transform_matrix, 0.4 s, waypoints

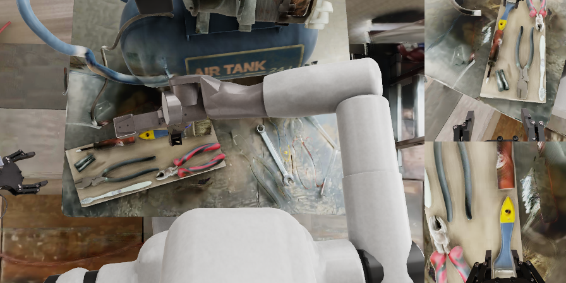R 325 99 58, -1 20 -98, 100 6 0, 29. L 256 423 124, 26 -66 -71, -93 -37 1, 70. Camera 104 15 1100, 18 -2 -98, -10 -99 0
right matrix: -0.062 0.998 -0.011 0.325 0.978 0.063 0.198 0.099 0.198 0.001 -0.980 0.058; gripper: 0.029
left matrix: 0.269 -0.927 0.261 0.256 -0.655 -0.375 -0.656 0.423 0.706 0.006 -0.708 0.124; gripper: 0.070

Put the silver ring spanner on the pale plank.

right matrix: -0.160 0.987 -0.021 0.293 0.968 0.161 0.194 0.059 0.195 0.010 -0.981 0.129; gripper: 0.036
left matrix: 0.269 -0.927 0.260 0.256 -0.655 -0.374 -0.656 0.424 0.706 0.007 -0.708 0.124
